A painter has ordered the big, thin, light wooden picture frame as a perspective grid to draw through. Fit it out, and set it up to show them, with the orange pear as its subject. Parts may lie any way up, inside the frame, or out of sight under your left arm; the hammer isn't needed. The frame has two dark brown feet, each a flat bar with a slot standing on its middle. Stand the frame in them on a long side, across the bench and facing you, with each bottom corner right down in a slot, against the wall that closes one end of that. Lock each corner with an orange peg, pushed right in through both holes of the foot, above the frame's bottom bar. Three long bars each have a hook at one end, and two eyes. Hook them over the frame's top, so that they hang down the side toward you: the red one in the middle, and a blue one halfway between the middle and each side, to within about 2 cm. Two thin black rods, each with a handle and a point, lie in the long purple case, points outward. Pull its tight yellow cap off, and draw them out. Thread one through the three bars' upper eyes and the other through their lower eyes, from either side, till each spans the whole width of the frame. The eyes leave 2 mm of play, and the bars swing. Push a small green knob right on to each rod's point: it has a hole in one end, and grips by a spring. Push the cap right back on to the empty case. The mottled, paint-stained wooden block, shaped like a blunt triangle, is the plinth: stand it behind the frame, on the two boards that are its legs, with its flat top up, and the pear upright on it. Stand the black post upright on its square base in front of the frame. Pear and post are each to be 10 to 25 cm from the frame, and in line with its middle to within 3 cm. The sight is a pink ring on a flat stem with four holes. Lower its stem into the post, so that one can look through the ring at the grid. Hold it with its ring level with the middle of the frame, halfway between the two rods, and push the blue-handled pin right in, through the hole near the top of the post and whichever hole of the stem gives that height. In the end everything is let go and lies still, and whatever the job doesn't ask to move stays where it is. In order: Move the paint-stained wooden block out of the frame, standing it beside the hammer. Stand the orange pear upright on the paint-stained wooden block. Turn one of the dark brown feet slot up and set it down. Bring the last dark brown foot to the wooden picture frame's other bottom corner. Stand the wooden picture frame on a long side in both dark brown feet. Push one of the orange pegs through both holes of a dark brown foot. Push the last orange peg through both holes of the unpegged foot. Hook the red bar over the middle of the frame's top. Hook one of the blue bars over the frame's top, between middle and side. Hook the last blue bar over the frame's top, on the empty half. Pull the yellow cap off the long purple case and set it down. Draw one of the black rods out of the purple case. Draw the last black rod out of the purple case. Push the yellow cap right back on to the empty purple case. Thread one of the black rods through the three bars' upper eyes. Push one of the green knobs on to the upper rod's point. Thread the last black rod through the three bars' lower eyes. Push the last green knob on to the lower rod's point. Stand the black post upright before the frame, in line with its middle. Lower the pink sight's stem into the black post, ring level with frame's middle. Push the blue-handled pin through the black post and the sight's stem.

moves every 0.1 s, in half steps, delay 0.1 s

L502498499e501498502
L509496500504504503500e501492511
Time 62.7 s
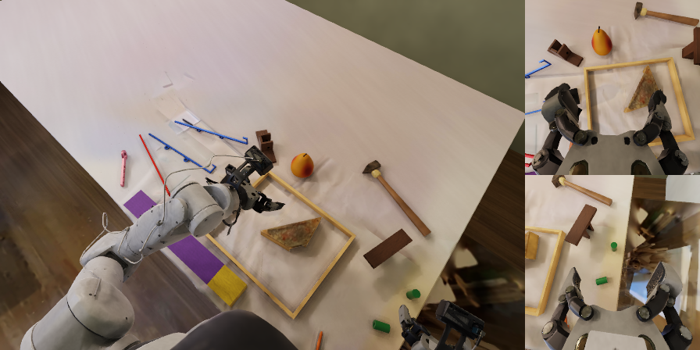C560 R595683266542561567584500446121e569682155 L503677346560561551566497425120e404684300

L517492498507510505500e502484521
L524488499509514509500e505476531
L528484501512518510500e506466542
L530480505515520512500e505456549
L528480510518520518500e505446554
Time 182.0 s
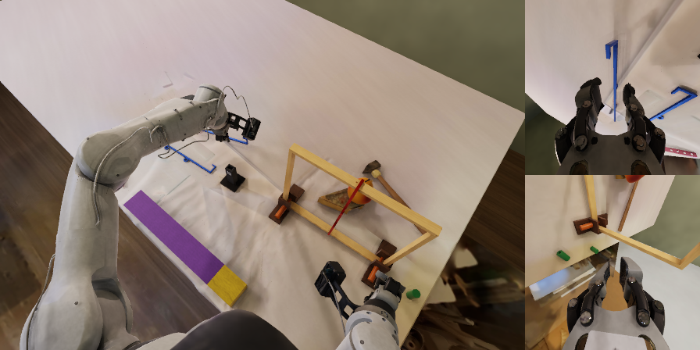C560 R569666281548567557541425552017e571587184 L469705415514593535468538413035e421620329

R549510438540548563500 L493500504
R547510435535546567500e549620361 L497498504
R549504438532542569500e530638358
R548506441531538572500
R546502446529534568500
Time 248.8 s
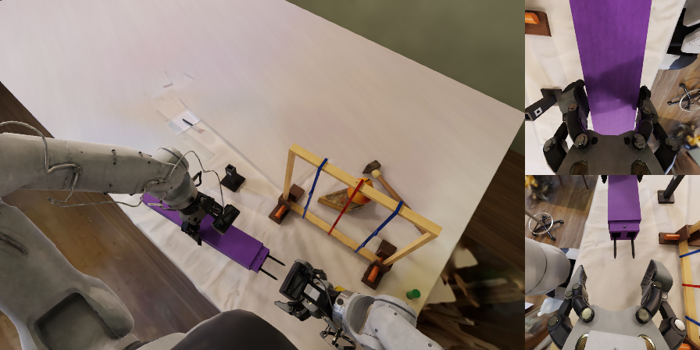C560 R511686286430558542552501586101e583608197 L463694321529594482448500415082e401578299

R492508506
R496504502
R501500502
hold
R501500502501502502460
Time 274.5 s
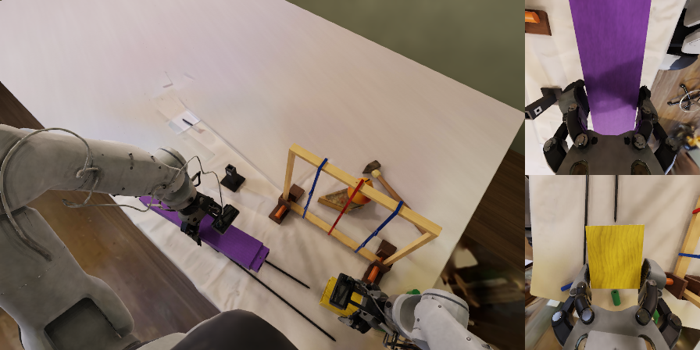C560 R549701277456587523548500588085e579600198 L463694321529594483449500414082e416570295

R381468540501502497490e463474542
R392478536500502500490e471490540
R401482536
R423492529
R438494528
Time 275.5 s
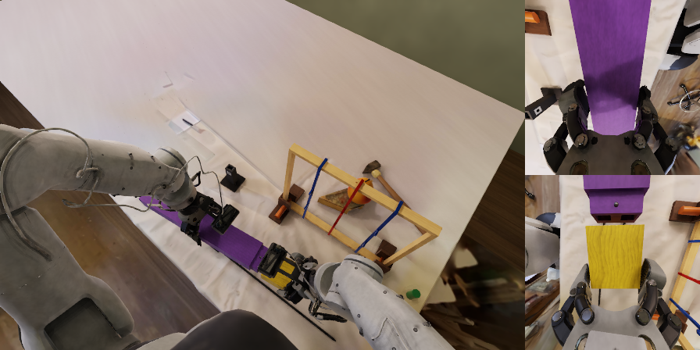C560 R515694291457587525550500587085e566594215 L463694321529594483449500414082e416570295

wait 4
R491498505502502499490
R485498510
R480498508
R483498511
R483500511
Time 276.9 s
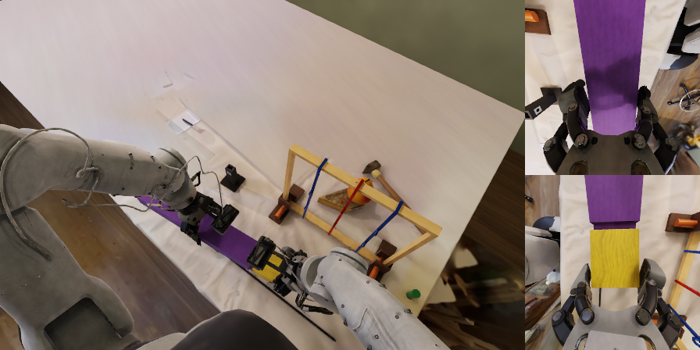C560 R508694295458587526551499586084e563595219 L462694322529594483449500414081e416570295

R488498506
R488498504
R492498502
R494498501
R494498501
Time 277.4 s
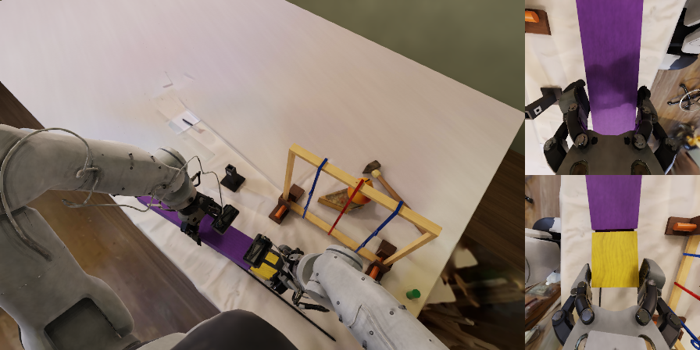C560 R507694296458587526551499586083e562595220 L463694321529594483449500414081e416570295

R494498501
R494498501
R496498500
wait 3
R508502494
R517504489
R524506485
R526506484 L497502504
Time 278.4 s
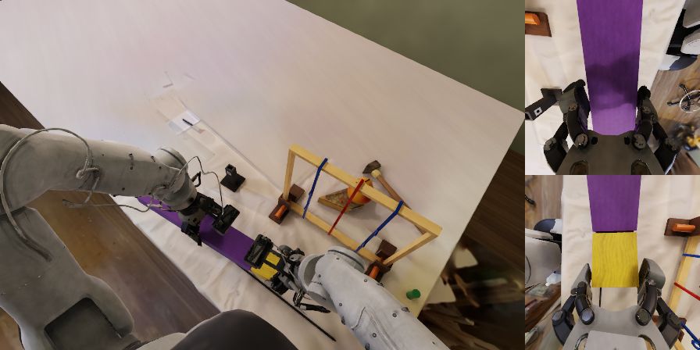C560 R508693295456586527551499586083e563595219 L463694321530594482449500414081e416570295

R527508486 L496502505
R521506489 L496502505
R514504493 L497502504
R511504494
R509504495
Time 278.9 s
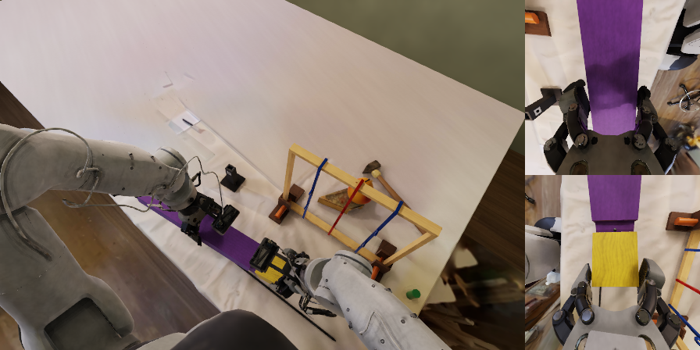C560 R510694294457586526551499586082e564595217 L463694321529594482449500414081e416570296

R509504495
R511502499
R511502499 L500500496
R509502500
R504502500
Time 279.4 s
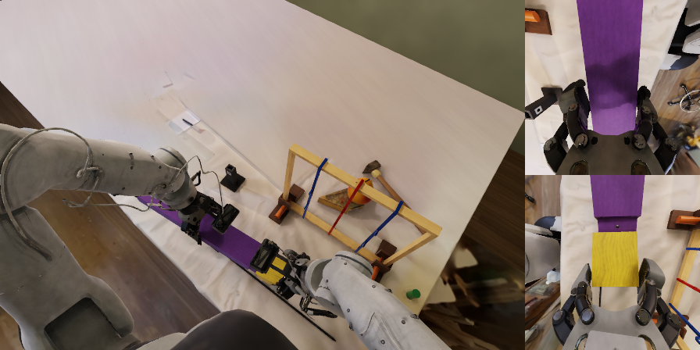C560 R511694293457587526551499586082e565595217 L463694322529594483449500414081e416570296

hold
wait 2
R501504502503500505490
R501508502506500512490
R499512498507500519490
R498514496507500521490
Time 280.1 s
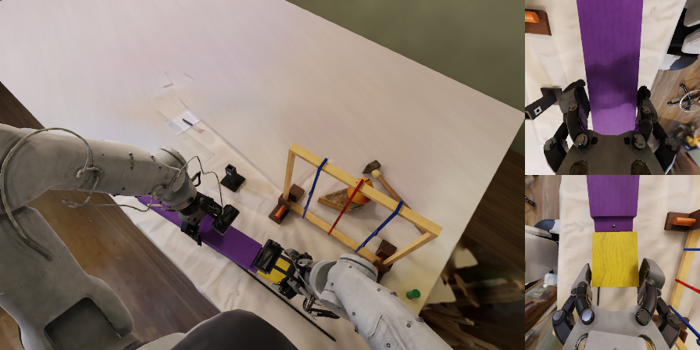C560 R511695294452582530551499586082e568598216 L463694321529594483449500414081e416570296

R496514497507500521490
R496514497506500520490
R496514497506500520490
R499514498508500520490e533546485
R500514500508502520490e533548485
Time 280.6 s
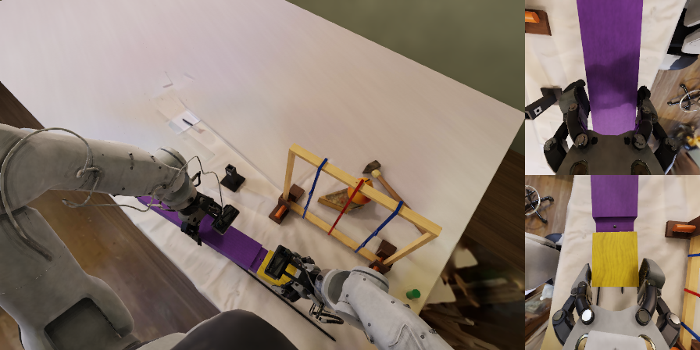C560 R511698294439571535550500587082e575606213 L463694321529594483449500414081e416570296

R497512499507502521490
R496508500506500520490
R498510501507500517490
R501508502505500513490
R500508500503500510490
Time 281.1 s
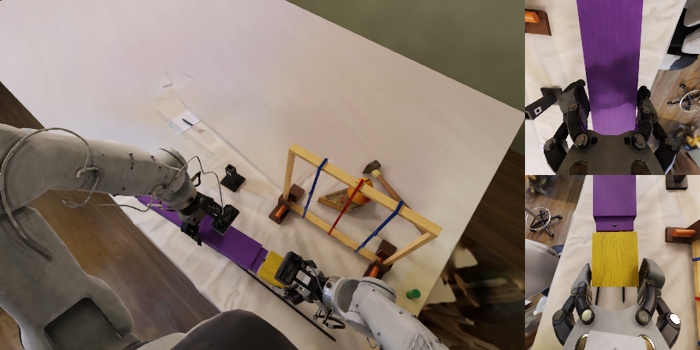C560 R511700293429559539549503587082e580615210 L463694321529594483449500414081e416570296

R500504500503502505490
hold
hold
hold
hold
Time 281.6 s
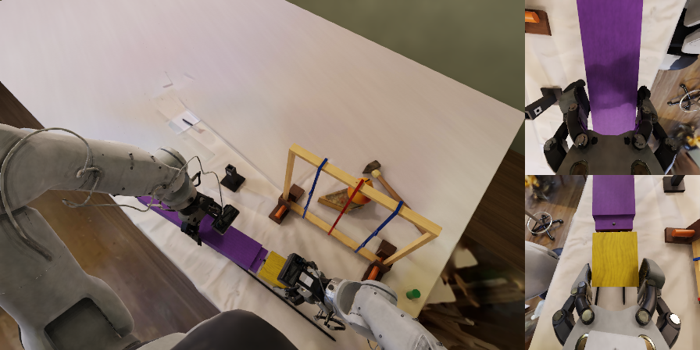C560 R511700294428556540550503586082e581617210 L463694321529594483449500414081e416570296

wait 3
R491500505498498501490
R484498508
R481496512
R482494514
R480494513
R481496512
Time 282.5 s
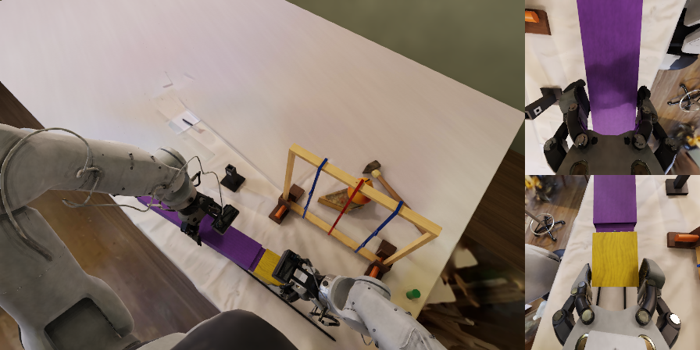C560 R507700296428557539550504587082e580617213 L462694322529594483449500414081e416570296

R481494512
R481492510
R486492507
R488494506
R491494505
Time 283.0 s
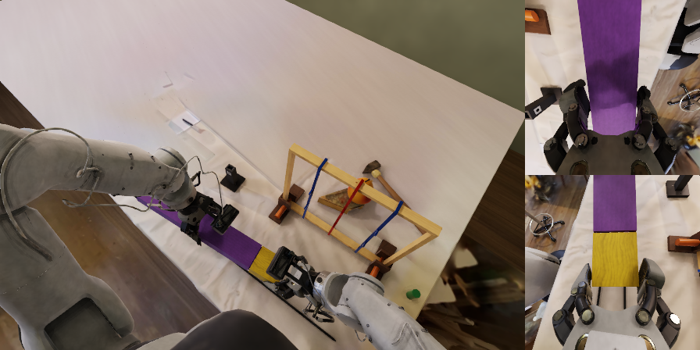C560 R505700297428557539550504587082e579617215 L462694322529594483449500414081e416570296

R493494504
R493492504
R493492504
R493492504
R493492504
R493492504
R493492504
R493492504
R493492504
R493492504
R493492504
R493492504
R493496504503500505490
R491498505504500507490
R491500505504500507490
R492498506504500507490
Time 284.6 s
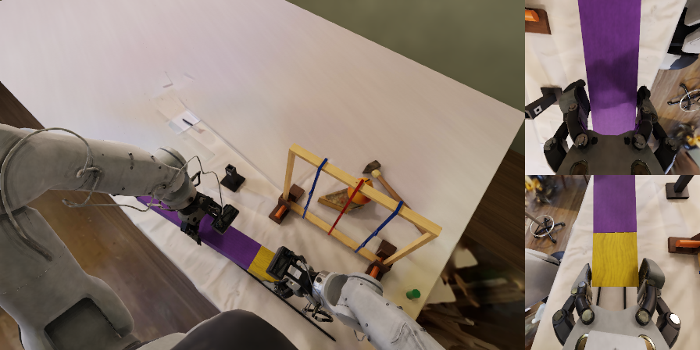C560 R504701297427555539550504587082e579618215 L462694322529594483449500414081e416570296

R492496506503500505490
R494494505
R494492505
R493492504
R493492504
R494492505
R494492505
R493492504
R493492504
R493492504
R493492504
R493492504
R493492504
R493492504
R493492504
R504494498
R512496494
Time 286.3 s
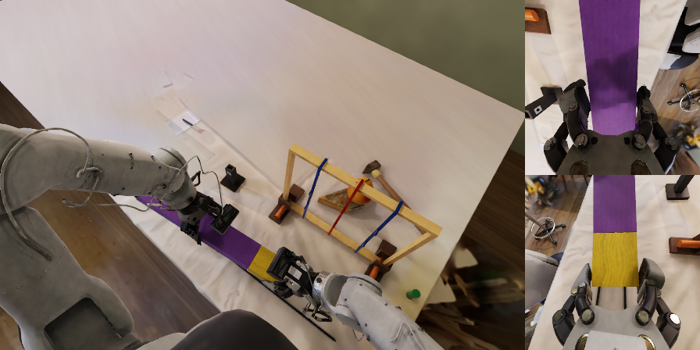C560 R504702298426554540550504587082e579620215 L462694322529594483449500414080e416570296

R521500489
R527504486
R529508487 L494502505
R528508488 L494502505
R522508491 L496502505
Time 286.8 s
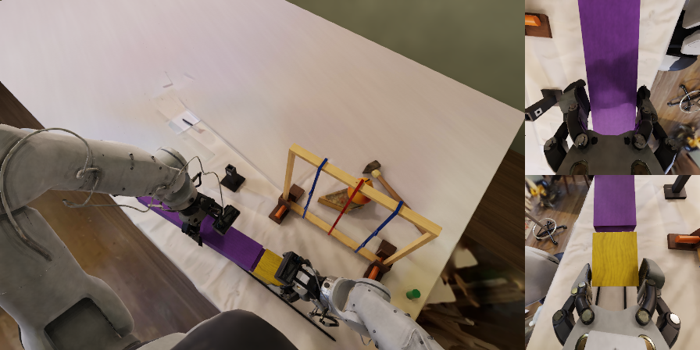C560 R509702295425552540549504587081e581621212 L463694321529594482449500414080e416570296

R516504492e509508486
R509502495e506508490
hold
hold
hold
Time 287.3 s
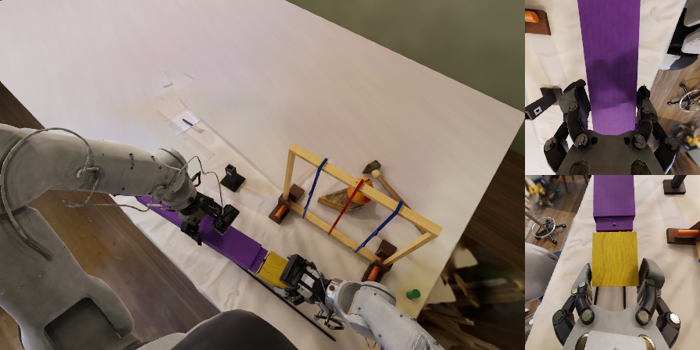C560 R511702294425553540550504587081e582622210 L463694321529594482449500414080e416570296

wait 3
R495500503501498502490
R489500508
R486498512
R485498510
R485498510
R482496509
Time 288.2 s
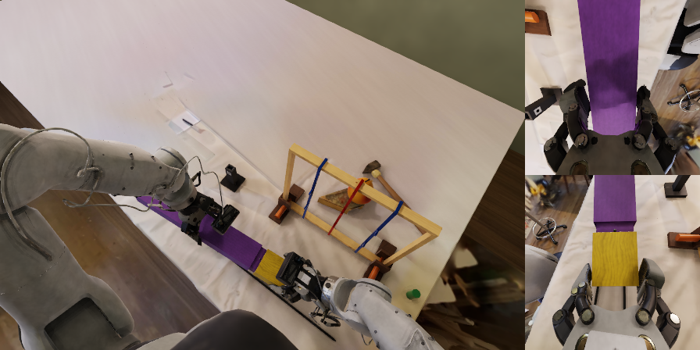C560 R508702296424552540549504587081e582622212 L463694321529594483449500414080e416570296

R484496508
R482494509
R482494509
R486494507
R489494506
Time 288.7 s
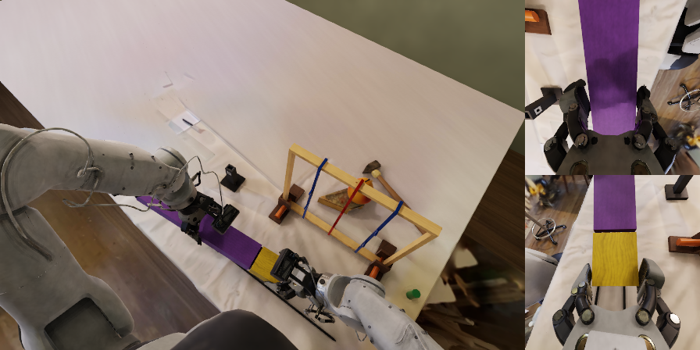C560 R505702297425552540549504587081e580622214 L463694322529594483449500414080e416570296

R489494506
R491494505
R495494503
R495494503
R495494503
R495496503
R496496502
R496496500
R496494502
R496494502
R496496502
R496496502
R496494502
R496494502
R496496502501500502521
